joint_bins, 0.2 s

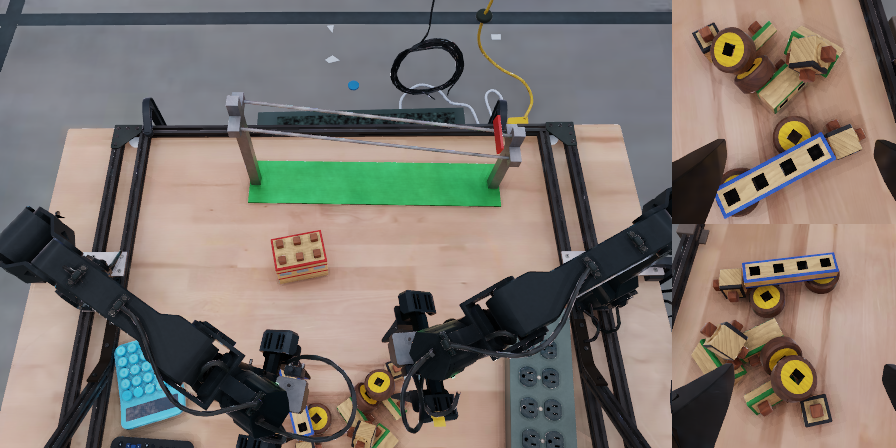R joints 26 93 76 -38 10 16, -159 -73 178, -9 58 -81, 99 13 -1, 80. L joints -33 102 83 -41 -12 -20, -213 73 158, -10 -52 -85, -98 18 0, 80. Camera -304 2 1023, 41 1 -91, 0 -100 -1

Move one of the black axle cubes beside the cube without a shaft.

132 134 132 127 129 131 255 128 128 128 128 128 128 255
